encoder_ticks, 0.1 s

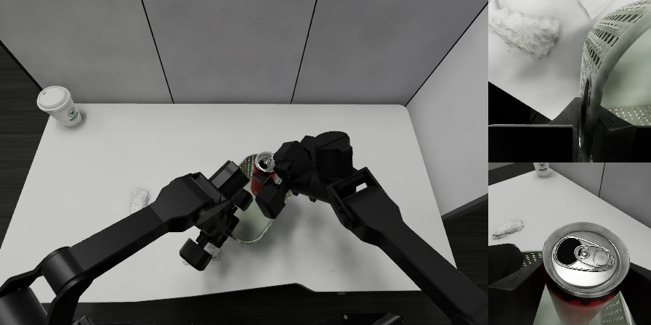R joints 26 81 59 -13 -22 -13, 347 -63 223, 52 67 -53, 78 -62 -2, 51. L joints -46 102 77 -55 10 -100, 229 22 118, -1 -25 -97, 80 -58 14, 1. Camera 61 -5 791, 47 -2 -88, -1 -100 2
2344,2973,2723,1904,1796,1897,51,1528,3211,2923,1420,2166,913,1

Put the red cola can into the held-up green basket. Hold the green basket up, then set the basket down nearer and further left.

2344,2993,2648,1998,1793,1891,46,1528,3211,2923,1420,2166,913,0
